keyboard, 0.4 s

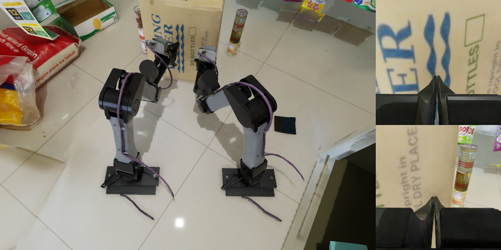R 105 636 664, 20 -28 94, 97 -6 -22, 0. L -32 625 691, 47 -36 80, 86 -2 -51, 0. Camera 856, 2 89 45, 100 -2 0

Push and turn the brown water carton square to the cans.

R> f2 L> a1
